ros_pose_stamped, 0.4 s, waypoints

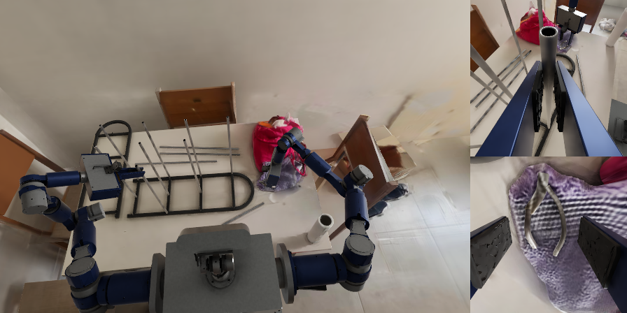R 479 -236 53, 2 9 -100, 95 -32 -1, 61. L 368 272 412, 34 -75 -57, -91 -41 0, 9. Camera -122 -44 1228, 54 -2 -84, -8 -100 -3
right_pose: {position: {x: 0.4787, y: -0.2359, z: 0.0531}, orientation: {x: -0.810, y: -0.584, z: -0.033, w: 0.030}}
right_gripper: {position: 0.0607}
left_pose: {position: {x: 0.3685, y: 0.2717, z: 0.4121}, orientation: {x: 0.744, y: -0.481, z: 0.391, w: 0.251}}
left_gripper: {position: 0.0086}

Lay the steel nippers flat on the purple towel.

right_pose: {position: {x: 0.4563, y: -0.1271, z: 0.0602}, orientation: {x: -0.687, y: -0.722, z: -0.082, w: 0.003}}
right_gripper: {position: 0.0599}
left_pose: {position: {x: 0.3684, y: 0.2718, z: 0.4121}, orientation: {x: 0.743, y: -0.481, z: 0.392, w: 0.250}}
left_gripper: {position: 0.0000}
